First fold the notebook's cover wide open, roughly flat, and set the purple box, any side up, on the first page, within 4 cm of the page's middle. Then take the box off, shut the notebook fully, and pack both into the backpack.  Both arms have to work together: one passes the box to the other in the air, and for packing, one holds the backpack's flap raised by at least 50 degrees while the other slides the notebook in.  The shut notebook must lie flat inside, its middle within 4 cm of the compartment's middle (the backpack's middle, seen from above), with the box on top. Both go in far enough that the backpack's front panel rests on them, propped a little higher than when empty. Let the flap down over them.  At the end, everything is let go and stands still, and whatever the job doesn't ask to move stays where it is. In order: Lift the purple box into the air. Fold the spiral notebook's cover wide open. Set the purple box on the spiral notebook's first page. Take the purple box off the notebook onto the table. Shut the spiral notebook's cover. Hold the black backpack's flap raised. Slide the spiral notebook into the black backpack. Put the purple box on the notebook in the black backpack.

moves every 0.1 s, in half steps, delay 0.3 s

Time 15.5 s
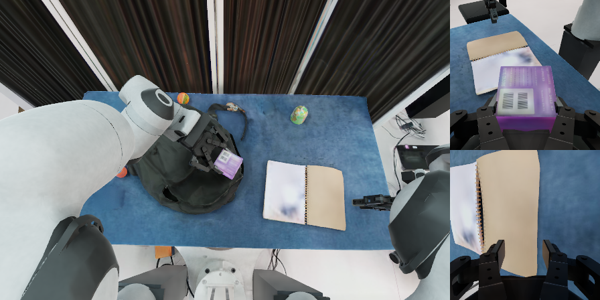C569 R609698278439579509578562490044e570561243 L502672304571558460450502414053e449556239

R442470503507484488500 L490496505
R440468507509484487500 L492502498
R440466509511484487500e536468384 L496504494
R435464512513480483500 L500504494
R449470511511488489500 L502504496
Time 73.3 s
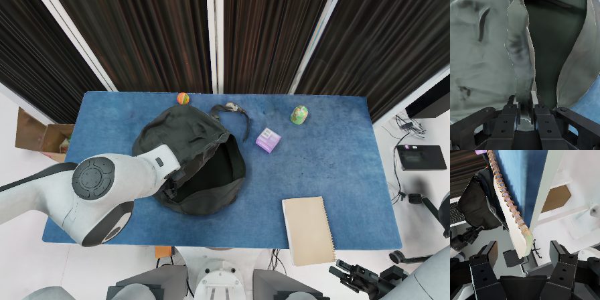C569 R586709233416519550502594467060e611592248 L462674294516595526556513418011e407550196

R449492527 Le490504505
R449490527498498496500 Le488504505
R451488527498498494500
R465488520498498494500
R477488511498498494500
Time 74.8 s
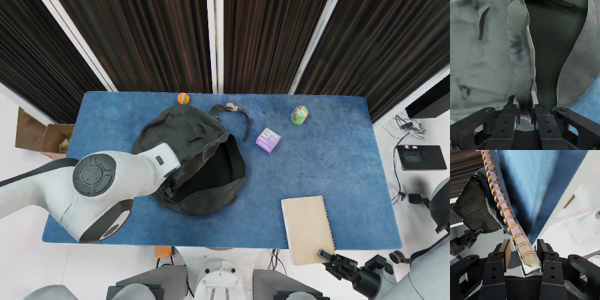C569 R576708240416520551503595468032e605588250 L461674295515596524556512418011e404551197

R492426496496494500468 L485444515485506481490e437536486
R490436495494494500468 L487444515485506481490
R488454493494494502470 L489444517485506481490
R487468489494492502485 L489446519485506481490
R487484485492492502487 L489448521487508481490
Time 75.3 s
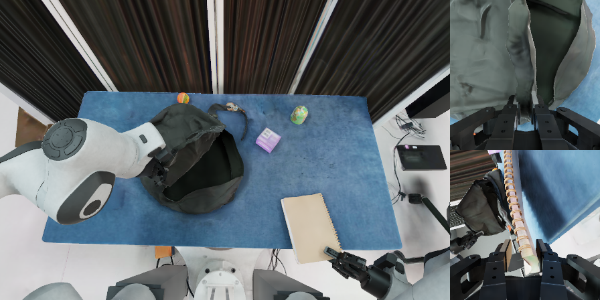C569 R578698242417520552503595468023e601577245 L456664298520597515557500418011e393556194

R487492481490490503488 L489450521487508481490
R489480483490488503488 L489450523487508481490
R491464486490486503488 L487450523487508481490
R496438494492482502490 L495462516491506484490
R498414504496480502490 L501474510495506488490
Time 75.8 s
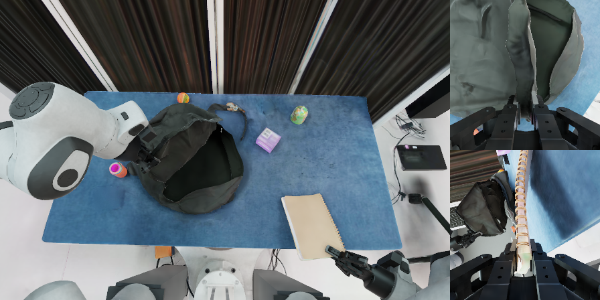C569 R578694244418520553503595470012e598571241 L452656302527596505556488418011e388560195

R499416510500482502490 L506484504499506490490
R501404518504484502490 L510490501501506490490
R499394520506484502490 L510492499501506490490
R497408514506486504490e456430394 L510492499501506490490
R471420524506482504490 L510490499502506492490
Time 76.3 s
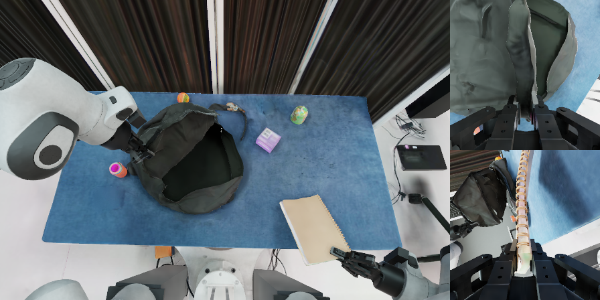C569 R578686243413521544506594467012e592564236 L450652304530595500556482419011e386561197

R448432533508478502490 L508492502502504494490
R422452540506472500490 L506492502
R406466543506466498490 L504494502
R412476537504470498490 L502496502
R414482539504472498490
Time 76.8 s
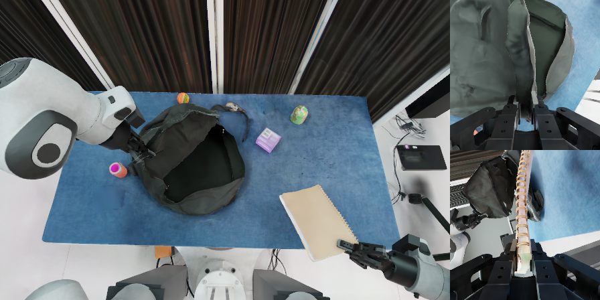C569 R577674248409520537508595470012e584554223 L451651304533594499553480418011e386561197

R418484545504474498490
R430484544504480498490
R425484550504480498490
R421482553504480498490
R429482548504482500490
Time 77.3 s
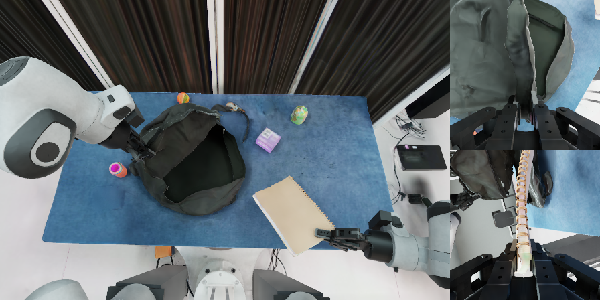C569 R562671255404521519516596475012e577551219 L451651304534594499552480417011e386561197

R425482550504480500490
R429482550504482498490
R437482552504482498490
R456482543502488498490
R464482538502490498490
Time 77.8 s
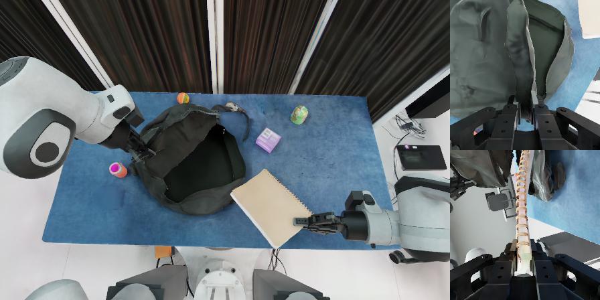C569 R548671262402522505520596479012e572550221 L451650304534594499552480417011e386561197

R470484536502492500490
R472484536504494500490
R472484534502494500490
R476486531
R478488529502496500490
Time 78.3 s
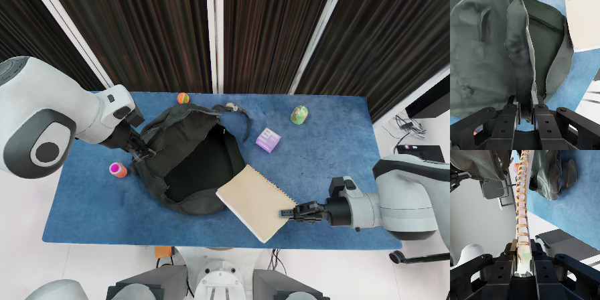C569 R539670267403523496523596483012e569550222 L451650304534594499552480417011e386561197

R479488527502496500490
R479488527502496500490
R479490527500496500490
R483490525
R489492523
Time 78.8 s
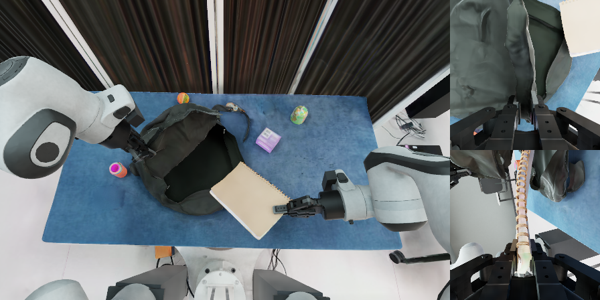C569 R535669269403524492525596485012e567550223 L451650304534594499552480417011e386561197

R493492520
R495492518
R497492518
R497492518
R497494514
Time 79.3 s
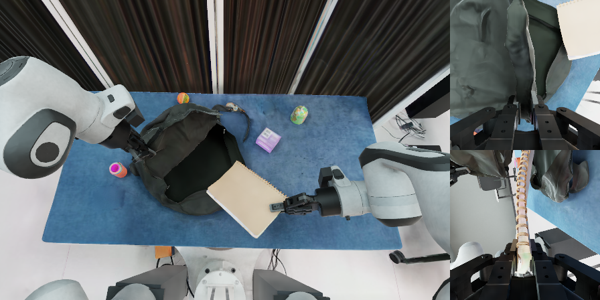C569 R534669270403524490525596485012e567550223 L451650304534594499552480417011e386561197

R497496510
R496498504
hold
hold
hold
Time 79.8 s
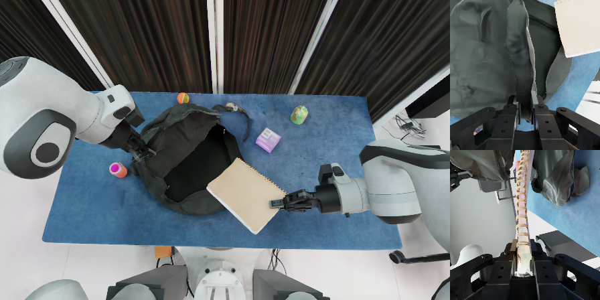C569 R533668273403524491525596485012e566550223 L451650304534594499552480417011e386561197

hold
R479506517500496498490
R458512538500492496490
R456514541500490496490
R447522549500486492490
R443528555499486490490
R457528549499490490490
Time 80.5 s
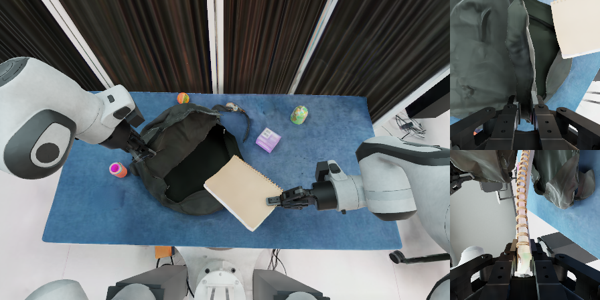C569 R530667275403524490525596485012e565551225 L451650304534594499553480417011e386561197

R453528553499488490490
R451528557499488488490
R461526550501492490490
R455528555501492490490
R449530557501492490490
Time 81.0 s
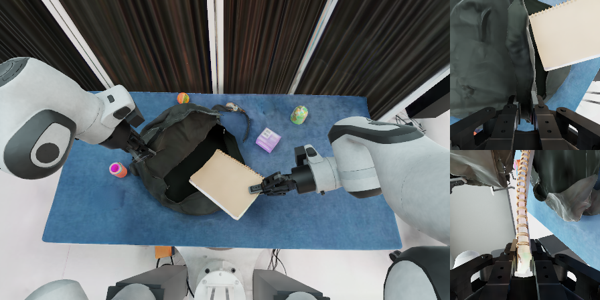C569 R519670284405527482529595487012e560553231 L451650304534594499553480417011e386561197

R463526548499494490490
R457530551499494490490
R451534553499496490490
R443538557499498490490
R439542560499500490490
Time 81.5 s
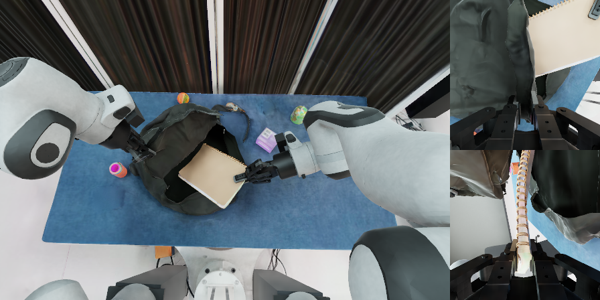C569 R509673292408531477534593489012e555557238 L451650304534594499553480417011e386561197

R443544555499500490490
R451544553500502492490
R461542546500502494490
R468542544500504494490
R478536537502504496490
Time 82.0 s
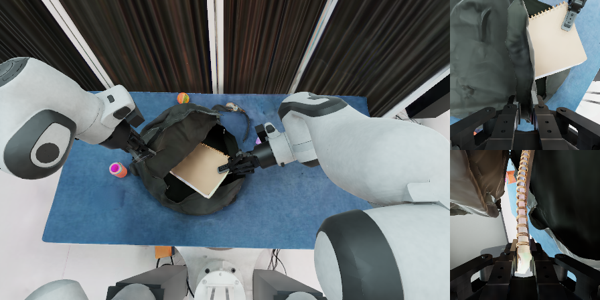C569 R497679301409534475538592488012e549562244 L451650304534594499553480417011e386561197

R484530533502504496490
R489522527504504494533
R493514522504502492533
R489512521505500486533
R485512519505500482522
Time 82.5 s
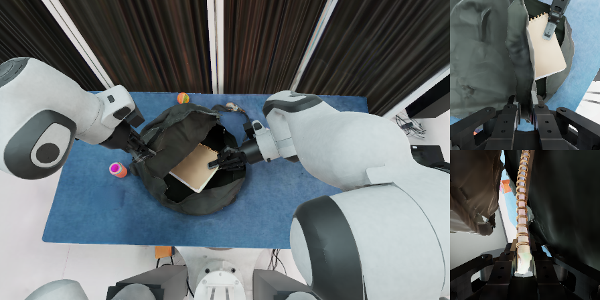C569 R490684305409535475539591486012e545566249 L451650304534594499553480417011e386561197

R481518517507498476524
R479522513506496472515
R480526509508494467515
R484526507508492463500
R494530502510490457500
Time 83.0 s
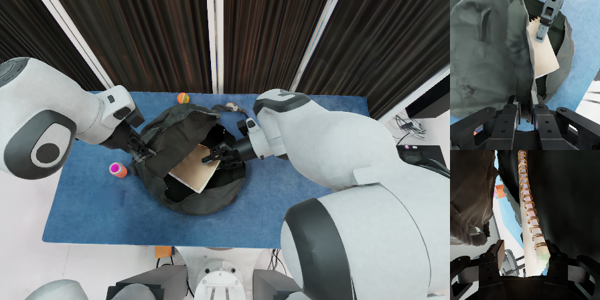C569 R486687308411540475543589487045e543567250 L451651304534594499553480417011e386561197

R500530500509488453500
R512524497510488455500
R522514495510490459500
R538502492510492467500
R551494489509494475500
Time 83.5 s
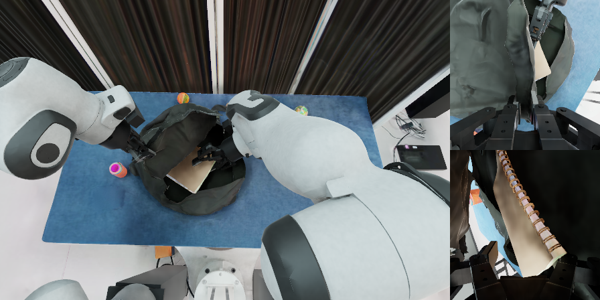C569 R480695308423558474562578492060e537567247 L451651304534594499553480417011e386561197

R561482485507494480500e528464464
R569474478507496480500
R573446484507496482500
R574418490507498484500
R574398496507498486500
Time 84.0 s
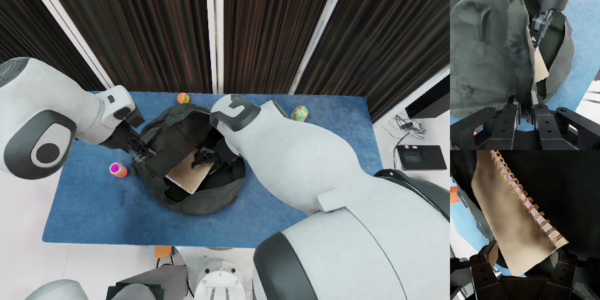C569 R481697307434569472573568496060e535565243 L451651304534594499553480417011e386561197

R576388496507498488500
R576400494501504490525
R576418494497510490525
R576448498492522492523
R576474502486532493511
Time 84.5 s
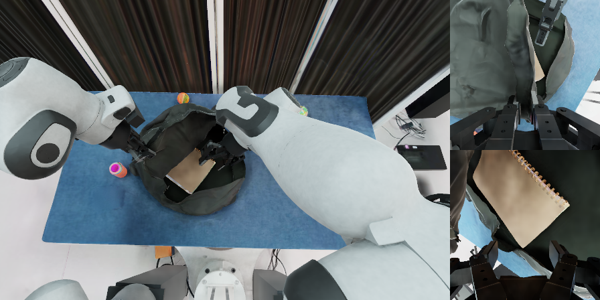C569 R489684307438574473577563497061e540558236 L451651304534594499553480417011e386561197

R574492506482540495500
R571500508480544495500
R565500512480548499500
R561498515480550501500
R559498517482552501500
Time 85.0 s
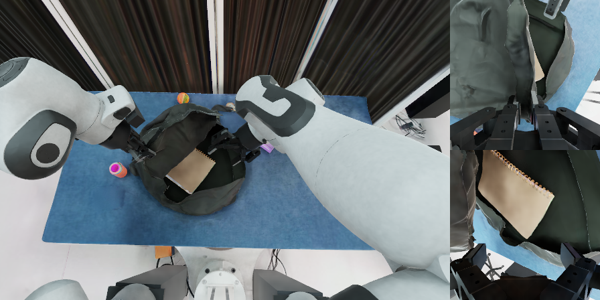C569 R498676310436574478577560479085e546554231 L451651304534594499553480417011e386561197

R559498517482552499500
R559498519482554499500
R559496519482554499500
R559496517482554499500
R561494517482554499500
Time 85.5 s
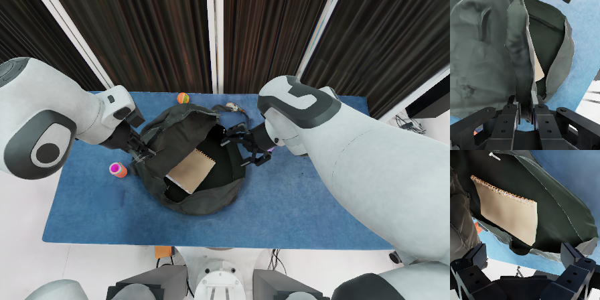C569 R506677314430570487565555448085e548554231 L451651304534594499553480417011e386561197

R561494515482554499500
R561494515482554499500
R561494515482554499500
R561494515482552499500
R561494513482552499500
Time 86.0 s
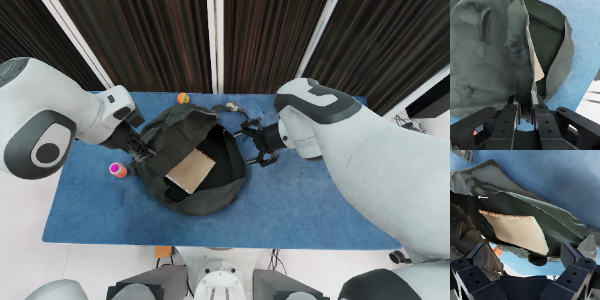C569 R513678319428569500543546422085e550554231 L451651304534594499553480417011e386561197

R563494512482552499500
R563494512482554499500
R563496512480554499500
R563500512480554499500
R565504514480552499500
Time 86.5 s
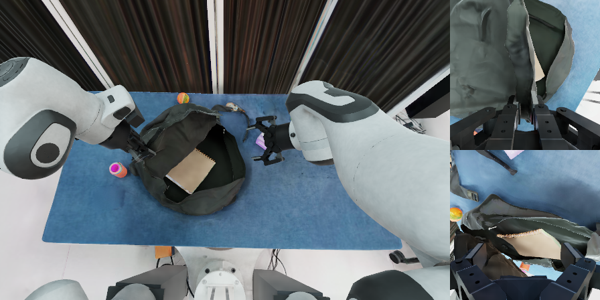C569 R521679323429570514515534407085e552553230 L451650304534594499553480417011e386561197

R567510514482552499500
R569518516482552499500
R571528516480552497500
R573538518480552497500
R571544520480548497500
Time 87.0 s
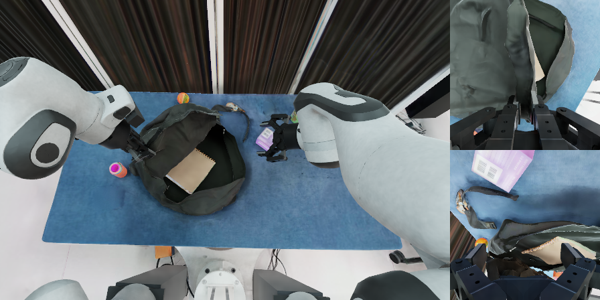C569 R529680328435571526484520403085e552553230 L451650304534594499553480417011e386561197

R567546518482544497500
R561542519484536495500
R551530519490526495500
R545522519494522494500
R543518520496520494500
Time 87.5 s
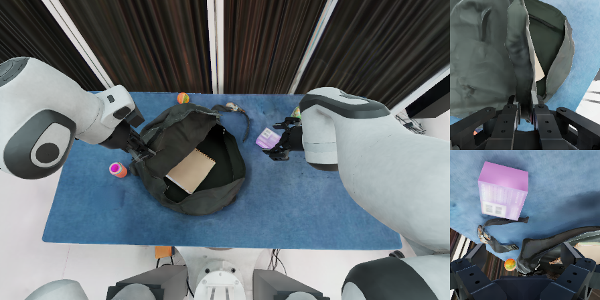C569 R538685331442574534456506411085e551554232 L451650304534594499553480417011e386561197

R543518518496518494500
R543518518494518494500
R541518518494516494500
R541518518496516494500e507510518
R541518518496516494500e507508516
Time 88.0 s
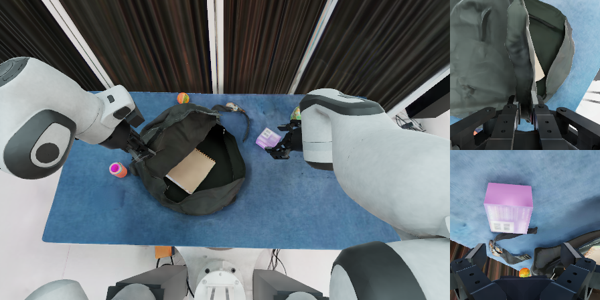C569 R541689332446576536446502416085e550556235 L451650304534594499553480417011e386561197

R537514514498512494500
R531510510500508494500
R527506509502506494500
R523504509502504494500
R522504507502504492500
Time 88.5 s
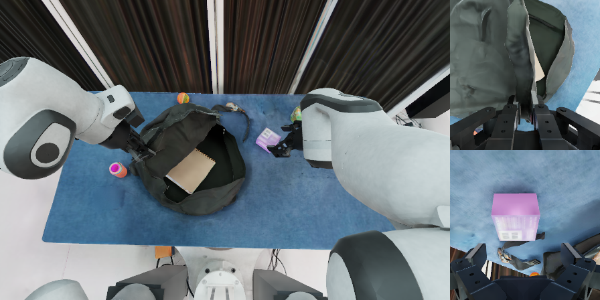C569 R544691334449577537439498421085e550557237 L451650304534594499553480417011e386561197

R522504507502504492500
R518504505502502494500
R512502503
R508502502
R504502502
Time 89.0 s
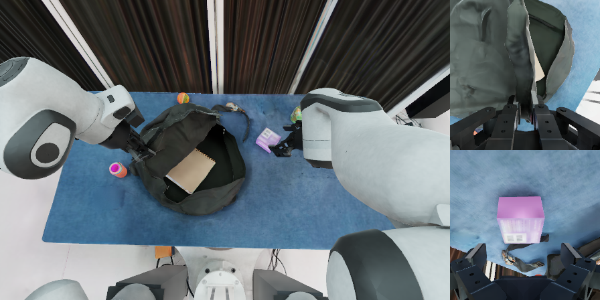C569 R546692334451578538438499422085e551557238 L451650304534594499553480417011e386561197

hold
hold
hold
hold
hold
